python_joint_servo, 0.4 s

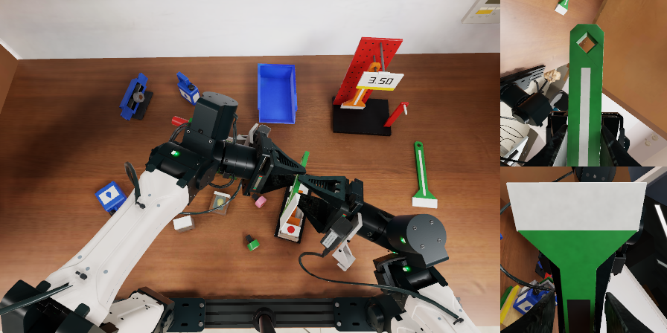R joints 17 45 15 42 -47 -48, 212 -47 291, 41 90 13, 46 -33 83, 37. L joints -26 84 66 -27 62 -77, 249 -44 271, -10 -94 -33, 45 -34 83, 22. Camera 56 36 790, 37 1 -93, -1 -100 -1
right.servo_j([0.303, 0.792, 0.269, 0.724, -0.820, -0.831])
right.gripper.move(0.037)
left.servo_j([-0.459, 1.472, 1.152, -0.469, 1.076, -1.350])
left.gripper.move(0.022)

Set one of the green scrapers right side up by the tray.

right.servo_j([0.303, 0.788, 0.269, 0.724, -0.820, -0.831])
right.gripper.move(0.066)
left.servo_j([-0.457, 1.468, 1.155, -0.470, 1.075, -1.356])
left.gripper.move(0.007)
